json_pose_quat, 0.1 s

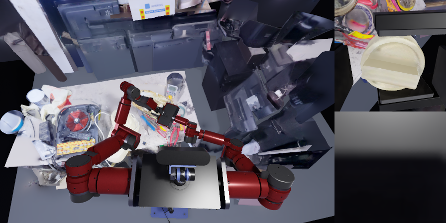R 465 135 325, 46 84 -30, 89 -41 20, 40. L 466 146 340, -3 -50 -87, -46 -76 46, 52. Camera -85 47 1392, 46 1 -89, 3 -100 1
{"right": {"position": [0.465, 0.135, 0.325], "rotation": [0.245, -0.645, -0.482, -0.539], "gripper": 0.040}, "left": {"position": [0.466, 0.146, 0.340], "rotation": [0.255, 0.938, -0.231, 0.045], "gripper": 0.052}}

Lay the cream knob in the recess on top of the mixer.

{"right": {"rotation": [0.246, -0.646, -0.482, -0.539], "gripper": 0.000}, "left": {"position": [0.466, 0.144, 0.337], "rotation": [0.255, 0.938, -0.230, 0.044], "gripper": 0.046}}
